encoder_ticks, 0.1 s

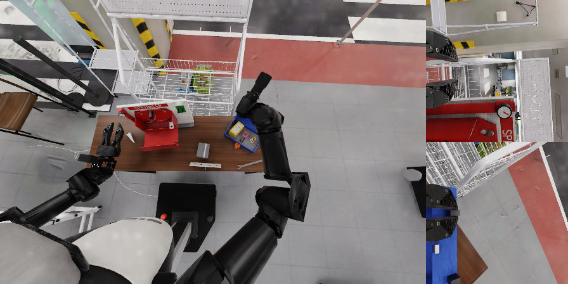R joints -49 -49 38 -74 -110 43 -64, 622 -449 211, 50 -30 -81, -53 -85 -1, 10. L joints 6 57 -43 -107 33 -26 40, 491 258 205, 100 -7 3, -6 -100 -6, 29. Camera 240 -253 854, 26 0 -97, 2 -100 0
1489,1488,2479,1204,795,2533,1317,10,2119,2697,1564,829,2421,1758,2506,29

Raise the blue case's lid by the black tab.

1472,1498,2487,1230,798,2544,1318,6,2119,2697,1564,829,2421,1758,2506,29
